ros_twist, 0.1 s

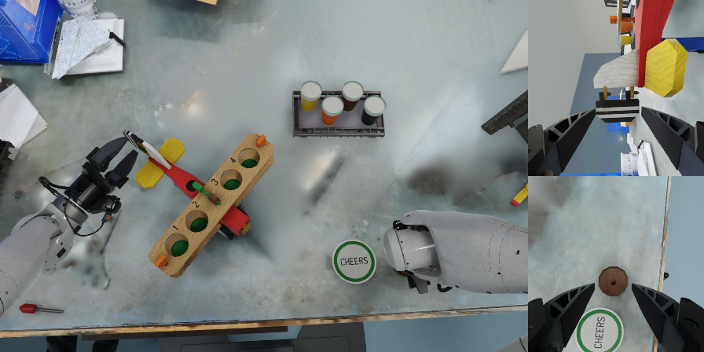R 255 -315 70, 3 -25 -97, -99 -13 0, 59. L 522 289 143, 77 -64 0, 0 1 -100, 82. Camera 120 6 1026, 34 -2 -94, -5 -100 0

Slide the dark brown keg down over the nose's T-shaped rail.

right_twist: {linear: {x: 0.000, y: 0.000, z: 0.000}, angular: {x: 0.00, y: 0.00, z: 0.00}}
right_gripper: {position: 0.060}
left_twist: {linear: {x: -0.009, y: 0.006, z: -0.004}, angular: {x: 0.00, y: 0.00, z: 0.00}}
left_gripper: {position: 0.083}
